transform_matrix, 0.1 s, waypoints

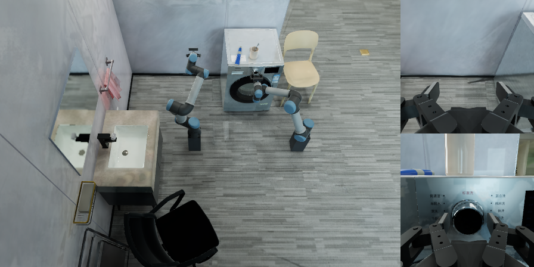R 457 -47 770, 100 1 0, 1 -100 0, 56. L 499 603 983, 76 0 -64, 1 -100 0, 85. Camera -1782 527 3286, 51 0 -86, 1 -100 0
right matrix: 0.000 0.011 1.000 0.457 0.003 -1.000 0.011 -0.047 1.000 0.003 -0.001 0.770; gripper: 0.056
left matrix: 0.644 0.007 0.765 0.499 0.006 -1.000 0.005 0.603 0.765 0.001 -0.644 0.983; gripper: 0.085

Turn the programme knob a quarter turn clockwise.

right matrix: 0.001 0.008 1.000 0.457 0.002 -1.000 0.008 -0.046 1.000 0.002 -0.001 0.770; gripper: 0.045
left matrix: 0.644 0.008 0.765 0.499 0.005 -1.000 0.006 0.604 0.765 0.000 -0.644 0.983
